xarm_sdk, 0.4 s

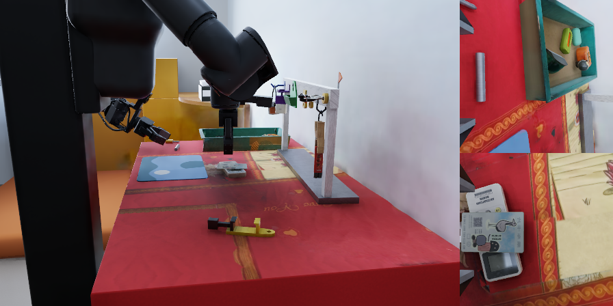R 237 27 67, 0 1 -100, -17 -99 -1, 81. L 53 354 35, 85 -14 -51, -17 -99 0, 87. Camera 73 -1070 334, 15 96 -24, 99 -15 0
right.set_servo_cartesian([236.6, 26.8, 67.3, -179.4, 0.0, -9.5])
right.set_gripper_position(645)
left.set_servo_cartesian([53.5, 353.7, 35.5, -179.7, -59.6, -9.8])
left.set_gripper_position(695)

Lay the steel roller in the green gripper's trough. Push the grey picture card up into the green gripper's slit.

right.set_servo_cartesian([234.8, 26.7, 40.5, -179.7, 0.0, -9.5])
right.set_gripper_position(643)
left.set_servo_cartesian([78.2, 349.3, 24.1, -180.0, -59.9, -9.5])
left.set_gripper_position(693)
